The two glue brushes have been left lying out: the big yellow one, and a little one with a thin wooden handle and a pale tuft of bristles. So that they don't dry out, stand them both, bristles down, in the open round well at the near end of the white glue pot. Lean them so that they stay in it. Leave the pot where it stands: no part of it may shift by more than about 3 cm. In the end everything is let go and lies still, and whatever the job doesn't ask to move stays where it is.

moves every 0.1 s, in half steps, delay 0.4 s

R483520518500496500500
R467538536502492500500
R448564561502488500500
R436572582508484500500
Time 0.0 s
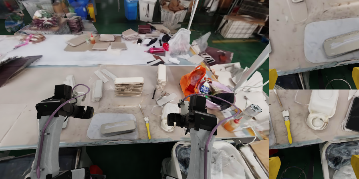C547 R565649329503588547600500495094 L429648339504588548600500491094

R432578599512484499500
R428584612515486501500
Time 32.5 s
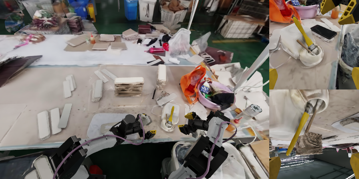C547 R581679343442564550433497425093 L532676337589529536538500407094

R505488493
R503488493
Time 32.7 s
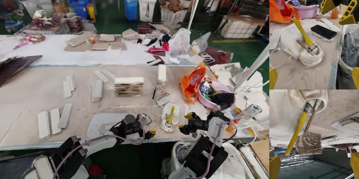C547 R581679343442564549434497425093 L532676337589529536538500407094

R505488493
R505488493
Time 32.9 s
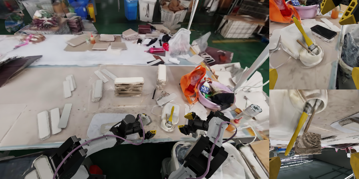C547 R581679343441564549434497425093 L532676337589529536538500407094

R505488493
R503488493
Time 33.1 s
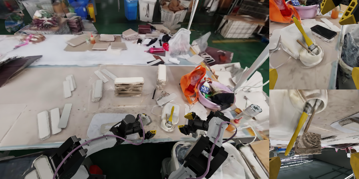C547 R581679343441564549434497425093 L532676337589529536538500407094

R503488493
R503488493
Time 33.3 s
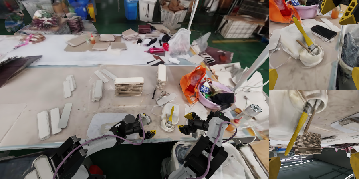C547 R581679343441564549434497425093 L532676337589529536538500407094

R503488493
R501488494
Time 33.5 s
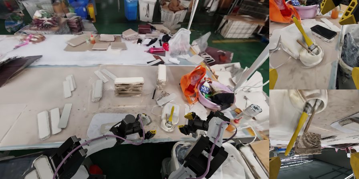C547 R581679343441564549434497425093 L532676337589529536538500407094

R501488494
R501488494
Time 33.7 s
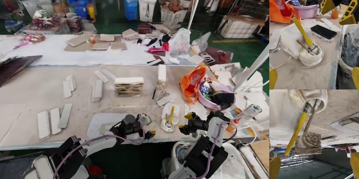C547 R581679343441564549434497425093 L532676337589529536538500407094

R503488493
R501488494
